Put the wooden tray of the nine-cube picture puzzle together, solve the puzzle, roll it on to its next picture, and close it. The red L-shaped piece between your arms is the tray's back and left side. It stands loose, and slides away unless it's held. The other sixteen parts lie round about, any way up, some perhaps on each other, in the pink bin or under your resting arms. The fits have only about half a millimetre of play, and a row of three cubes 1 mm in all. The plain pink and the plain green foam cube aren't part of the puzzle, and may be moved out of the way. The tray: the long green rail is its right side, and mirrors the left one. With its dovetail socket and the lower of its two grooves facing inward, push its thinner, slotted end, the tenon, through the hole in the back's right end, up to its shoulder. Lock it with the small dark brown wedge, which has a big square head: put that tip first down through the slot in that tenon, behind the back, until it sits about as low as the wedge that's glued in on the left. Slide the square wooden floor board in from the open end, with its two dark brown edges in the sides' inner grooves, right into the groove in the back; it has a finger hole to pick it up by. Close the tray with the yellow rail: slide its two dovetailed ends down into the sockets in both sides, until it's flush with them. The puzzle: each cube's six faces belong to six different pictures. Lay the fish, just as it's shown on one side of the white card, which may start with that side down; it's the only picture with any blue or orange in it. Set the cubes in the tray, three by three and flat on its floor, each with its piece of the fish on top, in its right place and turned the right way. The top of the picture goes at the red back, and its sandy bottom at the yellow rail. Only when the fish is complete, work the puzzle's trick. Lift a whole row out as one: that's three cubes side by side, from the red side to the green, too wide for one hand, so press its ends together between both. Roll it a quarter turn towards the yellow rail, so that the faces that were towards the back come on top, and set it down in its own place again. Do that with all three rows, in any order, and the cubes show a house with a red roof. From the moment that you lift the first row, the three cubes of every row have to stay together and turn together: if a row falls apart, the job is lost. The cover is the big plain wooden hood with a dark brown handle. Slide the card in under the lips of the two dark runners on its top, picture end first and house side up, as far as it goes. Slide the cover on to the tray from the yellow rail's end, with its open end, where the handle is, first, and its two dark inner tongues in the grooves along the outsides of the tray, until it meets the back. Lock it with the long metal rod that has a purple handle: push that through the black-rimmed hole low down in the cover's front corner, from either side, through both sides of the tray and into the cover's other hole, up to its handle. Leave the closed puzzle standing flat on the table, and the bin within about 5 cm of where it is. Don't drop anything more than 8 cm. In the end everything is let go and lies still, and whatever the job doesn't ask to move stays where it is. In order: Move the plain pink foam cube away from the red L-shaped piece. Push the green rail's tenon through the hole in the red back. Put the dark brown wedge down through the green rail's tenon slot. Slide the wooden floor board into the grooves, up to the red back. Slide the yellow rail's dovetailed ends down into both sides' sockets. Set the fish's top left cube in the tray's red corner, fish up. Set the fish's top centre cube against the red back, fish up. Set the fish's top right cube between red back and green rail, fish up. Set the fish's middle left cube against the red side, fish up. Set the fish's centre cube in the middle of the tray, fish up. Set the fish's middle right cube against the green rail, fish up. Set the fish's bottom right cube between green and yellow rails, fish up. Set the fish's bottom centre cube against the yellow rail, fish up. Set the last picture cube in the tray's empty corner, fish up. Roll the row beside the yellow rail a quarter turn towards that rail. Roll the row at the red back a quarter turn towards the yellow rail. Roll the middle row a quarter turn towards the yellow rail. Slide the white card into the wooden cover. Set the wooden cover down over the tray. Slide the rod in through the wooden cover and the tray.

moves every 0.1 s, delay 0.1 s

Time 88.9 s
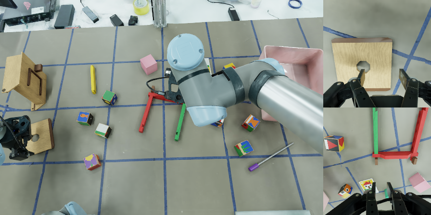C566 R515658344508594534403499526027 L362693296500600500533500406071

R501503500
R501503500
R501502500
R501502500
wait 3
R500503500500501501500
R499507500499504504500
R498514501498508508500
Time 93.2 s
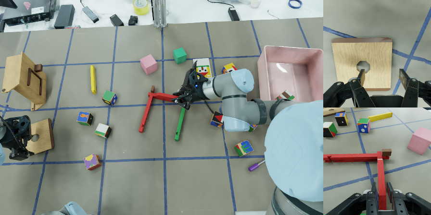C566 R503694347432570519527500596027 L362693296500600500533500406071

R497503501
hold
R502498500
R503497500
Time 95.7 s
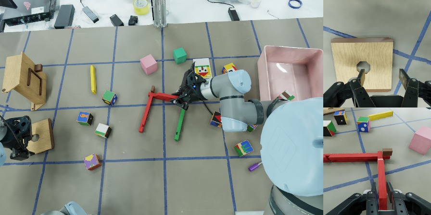C566 R503695347432571519526500596027 L362697296500600500533500406071

L499523499
L500513499
L500507499
L500503500
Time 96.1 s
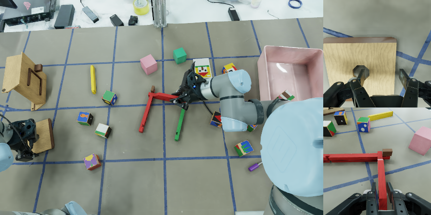C566 R503694347432571519526499596027 L362702296500600500533500406071

hold
hold
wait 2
R499500500500499500472 L500501500500500500460
R500500500500499500472 L500500500500500500460
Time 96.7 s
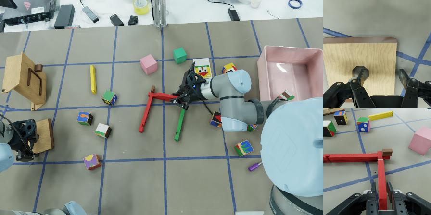C566 R503694347432571519526500596027 L362702296500600500533500406071

R500500500500499500472 L500500500500500500460
hold
R500500501500500500484 L500500500500500500460
R500500501500500500484 L500500500500500500460
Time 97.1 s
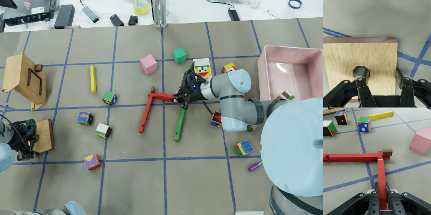C566 R503694347432571519526500597015 L362702296500600500533500406056

R500500501500500500484 L500500500500500500460
L500500500500500500460
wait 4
L501494500
L501488500
L501482500
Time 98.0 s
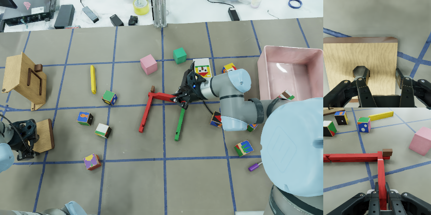C566 R503694347432571519526500597015 L362702296500600500533500406056

L501483500
L503482500
L504481500
L506479499
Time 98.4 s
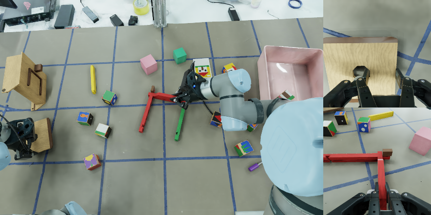C566 R503694347432571519526500597015 L363697295500600500533500406056

L507477499
L508476499
L508476499
L508478499
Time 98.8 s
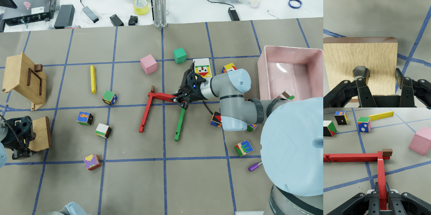C566 R503694347432571519526500597015 L364693295500600500533500406056

L509478499
L510479499
L511478499
L512478499
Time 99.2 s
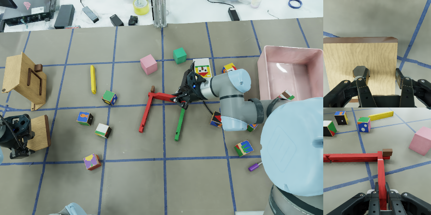C566 R503694347432571519526500597015 L367688295500600500533500406056

L512478498
L512478498
L512478498
L510481498
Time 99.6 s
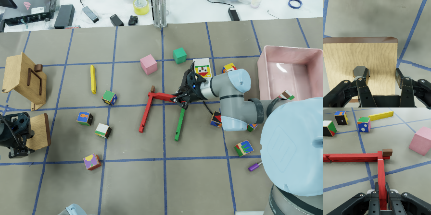C566 R503694347432571519526500597015 L370683294500600500533500406056

L510481498
L511480498
L511479498
L512478499
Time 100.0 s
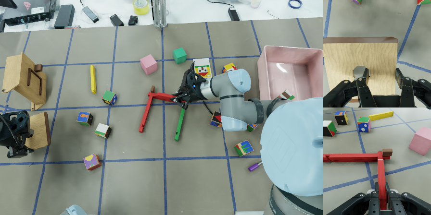C566 R503694347432571519526500597015 L372678294500600500533500406056

L512478499
L512478498
L512478498
L511481498
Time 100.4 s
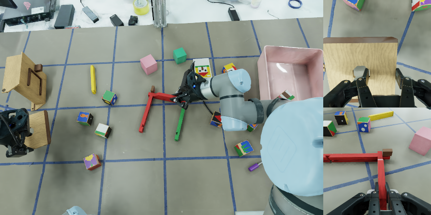C566 R503694347432571519526500597015 L375673293500600500533500406056

L510482499
L509483499
L508484499
L508485499
